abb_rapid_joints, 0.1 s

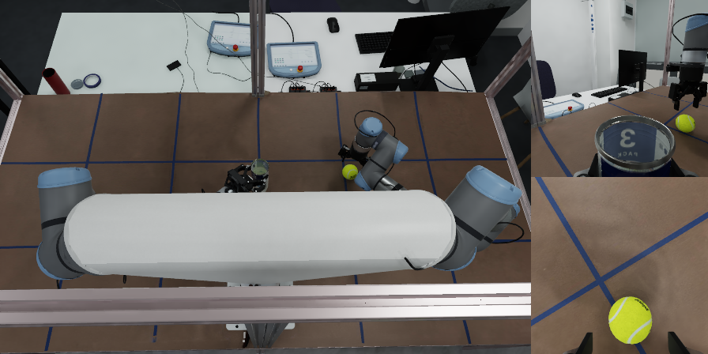R joints 53 -75 96 -79 123 79, 526 -421 96, 0 -1 -100, -51 -86 1, 87. L joints -17 -125 -75 -183 -62 -21, 467 -14 172, 68 -70 -23, -72 -70 0, 73. Camera -243 4 1575, 44 -2 -90, -3 -100 1
T_ROB_R: MoveAbsJ [52.9,-74.8,96.4,-78.8,123.2,79.4], vmax, fine, tool0;
T_ROB_R: g_MoveTo 87.0;
T_ROB_L: MoveAbsJ [-16.7,-124.7,-75.5,-183.1,-61.7,-20.6], vmax, fine, tool0;
T_ROB_L: g_MoveTo 72.9;

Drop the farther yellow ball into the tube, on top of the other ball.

T_ROB_R: MoveAbsJ [51.6,-74.8,93.4,-75.3,122.5,80.5], vmax, fine, tool0;
T_ROB_R: g_MoveTo 87.6;
T_ROB_L: g_MoveTo 33.3;
